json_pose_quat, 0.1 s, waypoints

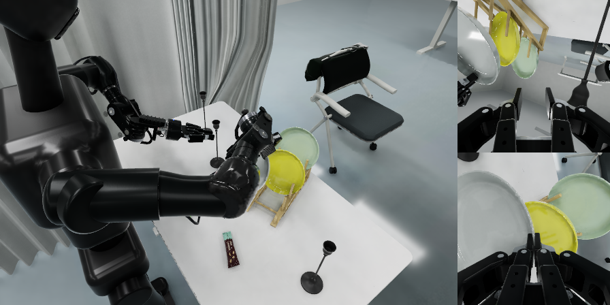R 522 -98 261, 48 32 -82, 88 -22 43, 4. L 434 112 228, 86 -41 -30, 33 90 -28, 34. Camera 41 -600 901, 41 61 -68, 83 -56 0
{"right": {"position": [0.522, -0.098, 0.261], "rotation": [0.039, 0.722, 0.624, 0.298], "gripper": 0.004}, "left": {"position": [0.434, 0.112, 0.228], "rotation": [0.552, 0.060, 0.804, -0.214], "gripper": 0.034}}

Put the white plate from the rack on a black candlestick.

{"right": {"position": [0.516, -0.086, 0.268], "rotation": [0.033, 0.746, 0.605, 0.278], "gripper": 0.000}, "left": {"position": [0.437, 0.087, 0.236], "rotation": [0.562, 0.078, 0.789, -0.238], "gripper": 0.035}}
